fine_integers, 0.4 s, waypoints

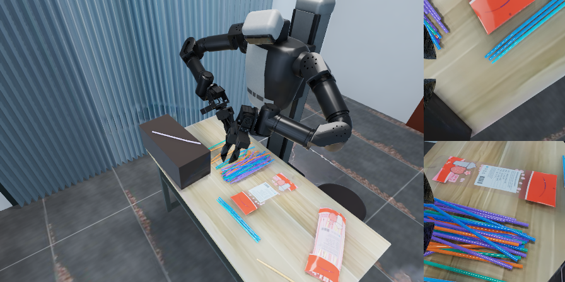R 229 18 175, -5 63 -77, 20 -75 -63, 20. L 390 156 205, 28 -9 -96, 76 -58 28, 21. Camera 892 769 997, -43 -63 -65, -83 56 0
22903,1779,17489,-24378,-2726,-235,1992,38954,15585,20544,26054,13152,3188,2061

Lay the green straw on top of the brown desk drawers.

23263,-6651,7666,-28433,-1408,-1114,2080,38942,15575,20566,26055,13131,3199,2144
